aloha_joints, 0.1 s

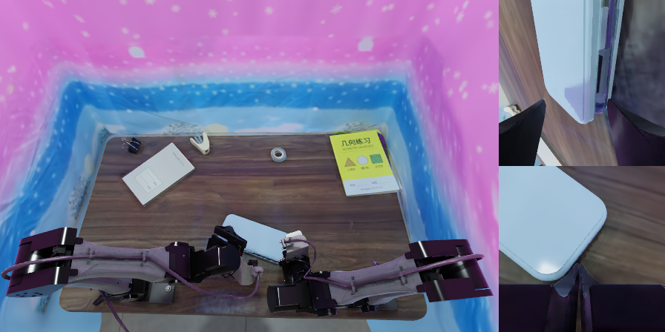R joints 97 72 21 -25 54 70, 95 -117 20, 79 25 -56, 32 -95 2, 0. L joints -81 74 29 -8 -26 42, 137 58 50, 52 -46 -72, -71 24 -66, 62. Camera -90 -18 891, 49 2 -87, 3 -100 -1
[-1.413, 1.284, 0.501, -0.141, -0.457, 0.740, 0.71, 1.693, 1.253, 0.374, -0.432, 0.945, 1.225, 0.00]

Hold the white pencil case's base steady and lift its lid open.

[-1.362, 1.311, 0.531, -0.118, -0.403, 0.799, 0.71, 1.693, 1.253, 0.374, -0.432, 0.945, 1.225, 0.00]
